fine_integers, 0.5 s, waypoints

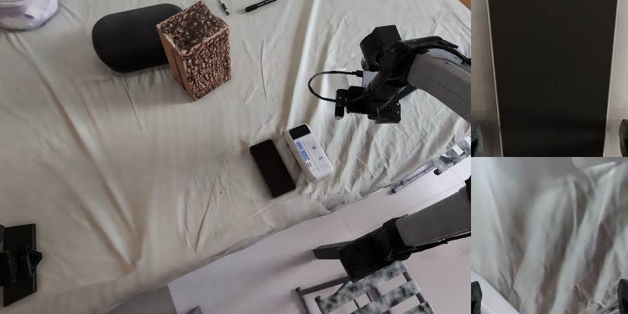R 303 -367 98, 5 -8 -100, -54 -84 4, 97. L 324 536 19, 24 -4 -97, -13 -99 1, 98. Camera 119 56 708, 32 -14 -94, -41 -91 0
30286,-36657,9815,29550,-8679,1135,9701,32445,53606,1922,30873,-1997,3882,9764

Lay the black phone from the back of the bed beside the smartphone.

34974,-50639,8610,24595,-16980,2402,9778,32598,53596,1805,30831,-2012,3978,9800
